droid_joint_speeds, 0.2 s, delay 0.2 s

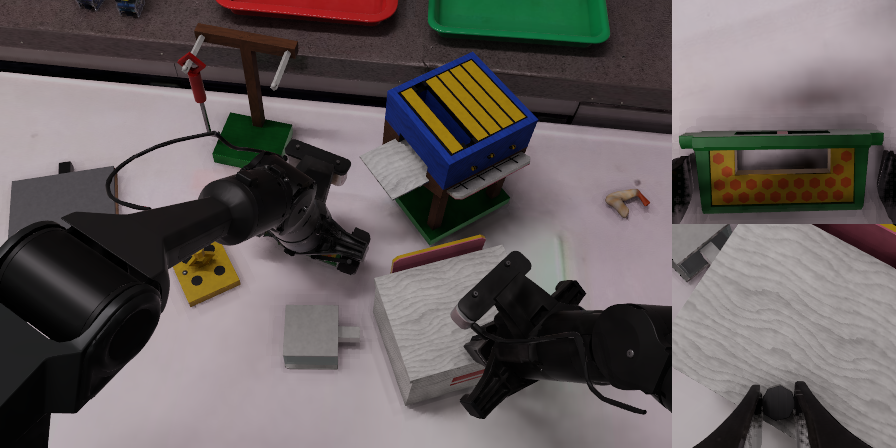R joints 28 81 -42 25 29 -43, 259 -103 115, 31 40 -86, 79 -61 0, 17. L joints -28 122 -78 4 31 -13, 412 89 14, 31 -10 -95, -31 -95 0, 99. Camera 2 15 752, 51 6 -86, 11 -99 0

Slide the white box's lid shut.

[0.00, 0.00, 0.00, 0.00, 0.00, 0.00, 1.00, 0.00, 0.00, 0.00, 0.00, 0.00, 0.00, 0.00]
